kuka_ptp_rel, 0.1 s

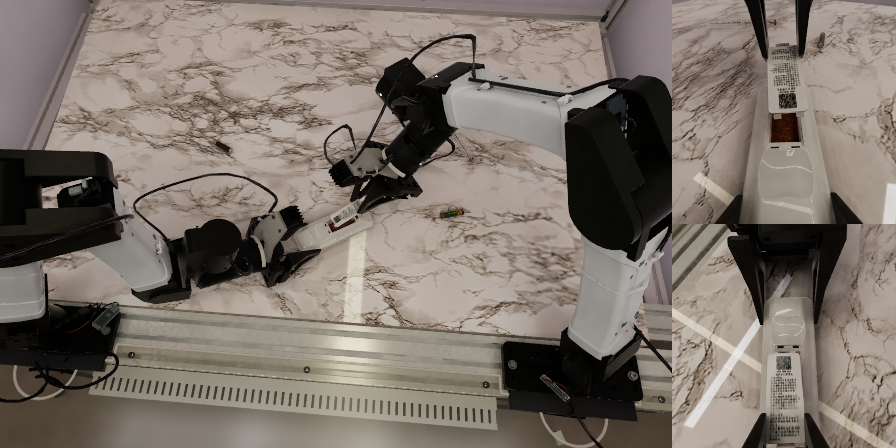R joints 40 117 83 -52 -42 -80, 230 -69 65, -39 55 -74, 85 52 -6, 22. L joints -69 119 27 69 -8 -4, 180 16 12, 48 -80 -37, -86 -51 0, 51. Camera -104 -57 716, 41 4 -91, 8 -100 0

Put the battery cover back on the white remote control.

R: PTP_REL {A1 0.27, A2 0.03, A3 -0.32, A4 0.81, A5 0.19, A6 0.76}
R: GRIP(15.6)
L: GRIP(10.2)
